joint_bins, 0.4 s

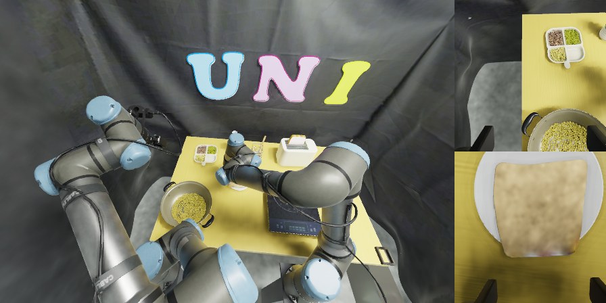R joints -44 -115 -103 -47 95 128, 498 60 70, -1 11 -99, -99 -15 0, 87. L joints -46 -54 -111 -85 72 41, 375 365 420, 47 -1 -88, -2 -100 0, 88. Camera -119 25 962, 67 4 -74, 9 -100 2

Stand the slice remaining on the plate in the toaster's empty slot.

129 124 127 133 126 129 233 128 128 128 128 128 128 255
